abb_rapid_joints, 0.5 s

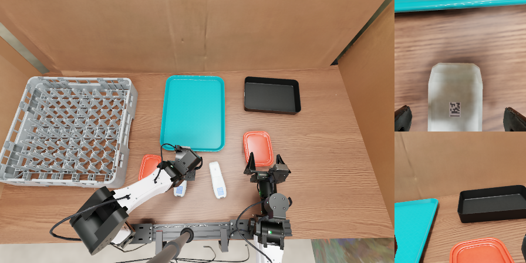R joints -6 1 1 -4 -4 9, 245 -278 196, 100 -8 -3, -8 -99 -14, 93. L joints -48 96 51 -29 -13 -38, 248 32 38, 32 -5 -95, -15 -99 0, 72. Camera 54 -33 945, 37 0 -93, -4 -100 -1
T_ROB_R: MoveAbsJ [-6.4,1.1,1.2,-4.0,-4.2,8.8], vmax, fine, tool0;
T_ROB_R: g_MoveTo 93.4;
T_ROB_L: MoveAbsJ [-47.9,95.6,50.8,-29.3,-13.2,-37.8], vmax, fine, tool0;
T_ROB_L: g_MoveTo 72.3;

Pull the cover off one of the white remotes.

T_ROB_L: MoveAbsJ [-47.6,97.9,50.0,-26.7,-13.1,-36.9], vmax, fine, tool0;
T_ROB_L: g_MoveTo 72.1;
